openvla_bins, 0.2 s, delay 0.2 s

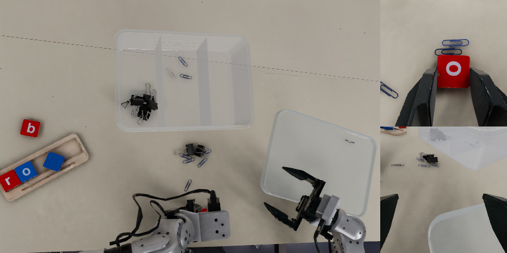R 185 129 703, -86 -51 4, 51 -83 22, 82. L 18 189 699, 35 6 93, 9 99 -9, 30. Camera 700, 25 -11 -96

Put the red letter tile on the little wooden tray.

128 128 128 128 128 128 255 130 124 105 128 128 128 0
